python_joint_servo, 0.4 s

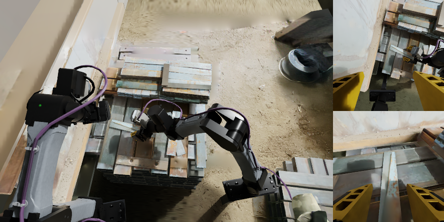R joints 48 126 68 26 -15 -9, 338 128 26, 35 78 -52, 91 -41 0, 66. L joints -16 79 97 -83 -8 -14, 278 254 294, 45 1 -89, 1 -100 -1, 93. Camera -96 56 889, 50 -8 -86, -17 -99 0
right.servo_j([0.834, 2.194, 1.182, 0.449, -0.267, -0.165])
right.gripper.move(0.066)
left.servo_j([-0.280, 1.372, 1.696, -1.446, -0.138, -0.251])
left.gripper.move(0.093)

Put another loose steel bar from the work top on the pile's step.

right.servo_j([0.832, 2.227, 1.182, 0.466, -0.264, -0.162])
